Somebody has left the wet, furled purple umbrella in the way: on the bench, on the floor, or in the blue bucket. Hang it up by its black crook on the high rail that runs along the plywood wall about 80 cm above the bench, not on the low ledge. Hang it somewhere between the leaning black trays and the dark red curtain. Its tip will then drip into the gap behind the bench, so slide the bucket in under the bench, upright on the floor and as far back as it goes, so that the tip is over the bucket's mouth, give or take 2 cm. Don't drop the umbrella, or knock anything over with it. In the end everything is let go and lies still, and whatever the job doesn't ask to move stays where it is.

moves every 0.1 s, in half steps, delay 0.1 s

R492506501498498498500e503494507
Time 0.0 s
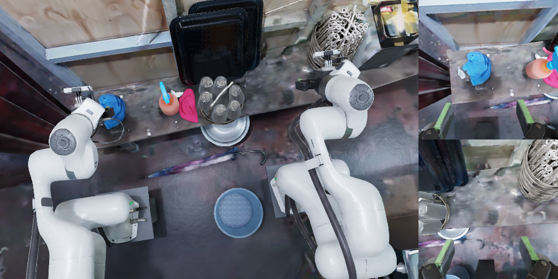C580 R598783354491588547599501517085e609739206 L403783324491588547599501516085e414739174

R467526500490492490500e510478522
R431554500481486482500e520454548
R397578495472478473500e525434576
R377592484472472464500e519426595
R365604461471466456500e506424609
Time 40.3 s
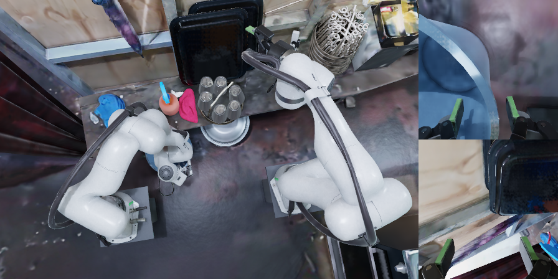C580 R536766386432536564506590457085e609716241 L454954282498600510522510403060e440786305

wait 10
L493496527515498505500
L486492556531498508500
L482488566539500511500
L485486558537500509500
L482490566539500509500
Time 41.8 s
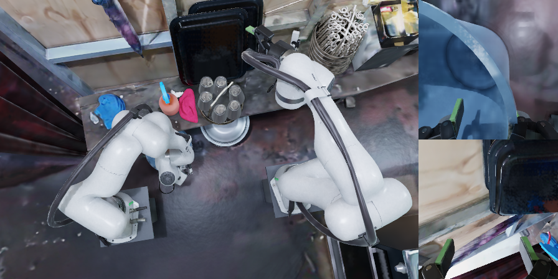C580 R536766386432536564506590457085e609716241 L452953292493595530521531407059e444783302

L480492565537500509500
L480492565537498511500
L482494566537498511500
L481496568539498511500
L481496568537498509500
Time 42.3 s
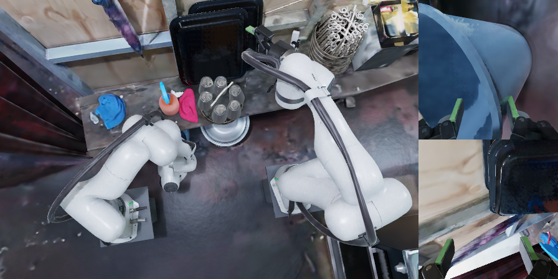C580 R536766386432536564506590457085e609716241 L448951309486579560518562423059e453786296

L481496572537500509500
L481496572537500511500
L478496573537498511500
L481500572535498508500
L487500550523498506500
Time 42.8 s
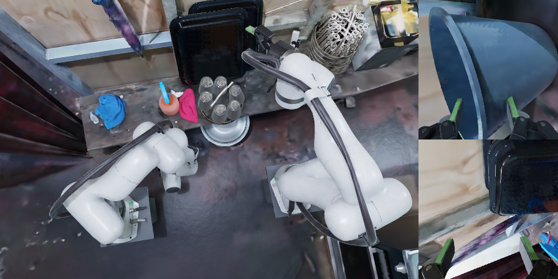C580 R536766386432536564506590457085e609716241 L444950327481553583512585448059e458796292

L485500550519498506500
L485496562521498506500
L481496572525500509500
L480502563519500508500
L486500554513498504500
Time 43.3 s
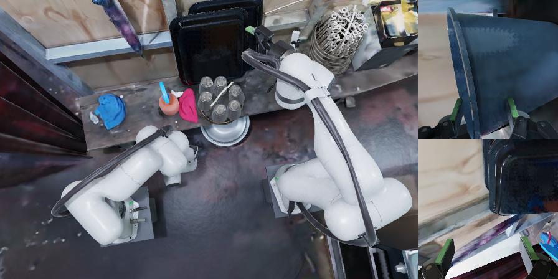C580 R536766386432536564506590457085e609716241 L440949342479534592508594467059e459806290

L486498552511498504500
L486500544509498504500
L486502532508498503500
L493500517
L495498517
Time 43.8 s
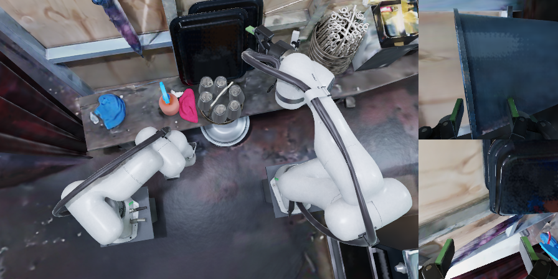C580 R536766386432536564506590457085e609716241 L438949353478525594506597475059e457812290

L492498519
L492500521
L492500519
L493500517
L493500517502500502500
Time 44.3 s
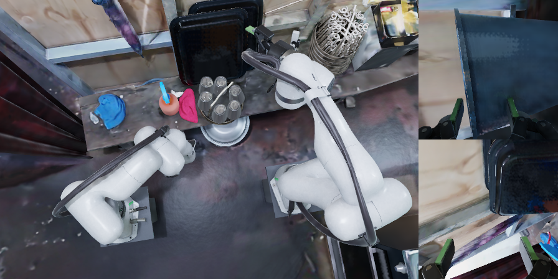C580 R536766386432536564506590457085e609716241 L437949356478525594506597476059e456812291

L493500517
L496502511
L497500506e490500508
L497500504
L495500503
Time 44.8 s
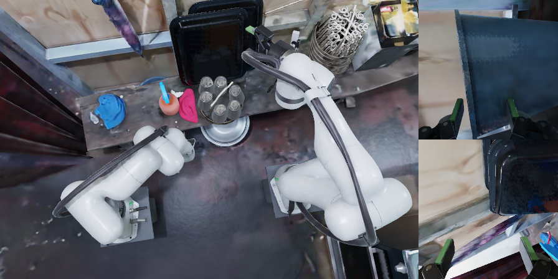C580 R536766386432536564506590457085e609716241 L436949358478524595506597476059e455813291

L496498501
hold
hold
hold
L504492478500500500526
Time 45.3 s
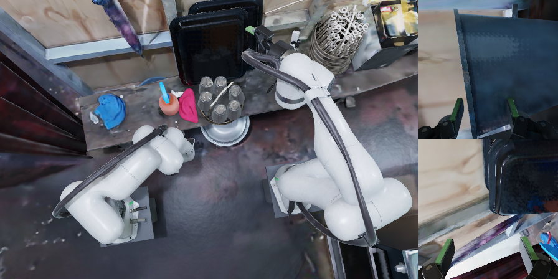C580 R536766386432536564506590457085e609716241 L436949358478524594505597476059e455813292

L507490461500500500526
L511486451500500500523
L507492471500500500514
L504494480500500498505
L501496482
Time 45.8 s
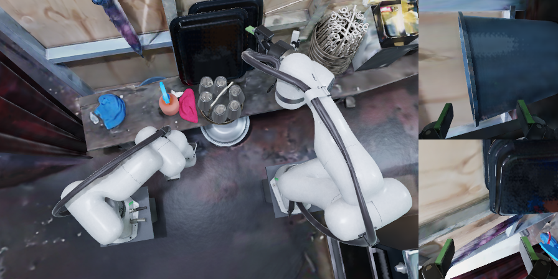C580 R536766386432536564506590457085e609716241 L438947351478524594505597476085e457811290

L504494476
L506494479
L505494485
L503496484
L503496482
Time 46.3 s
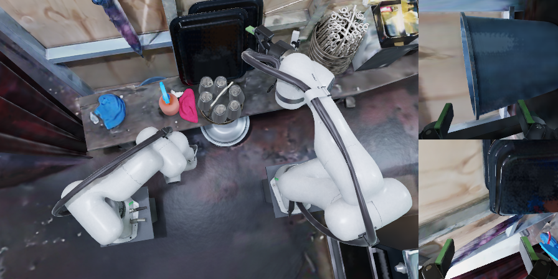C580 R536766386432536564506590457085e609716241 L439946347478525594506597476085e458809289

L503496482
L502496488
L501498496
hold
hold
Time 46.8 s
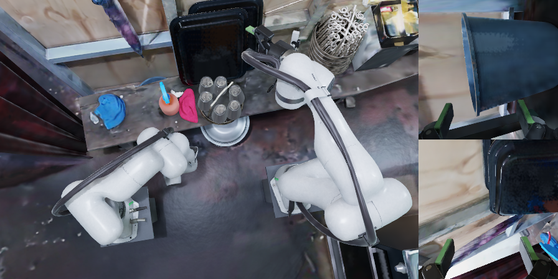C580 R536766386432536564506590457085e609716241 L439945344478524594506597476085e459809289

hold
hold
hold
hold
hold
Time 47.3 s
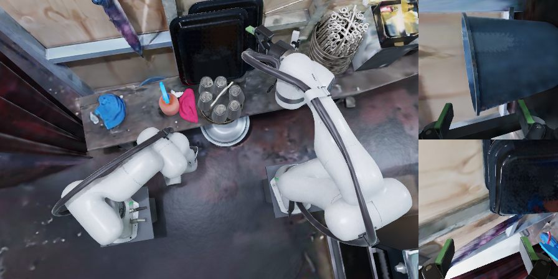C580 R536766386432536564506590457085e609716241 L439945344478524594506597476085e459809289

hold
hold
hold
hold
hold
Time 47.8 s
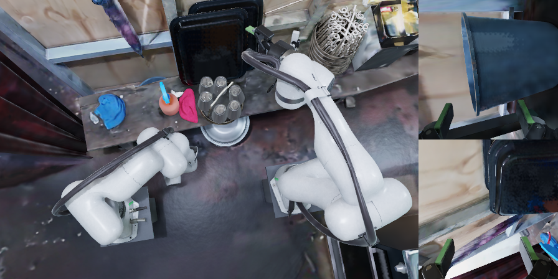C580 R536766386432536564506590457085e609716241 L439945344478525594506597476085e459809289

done
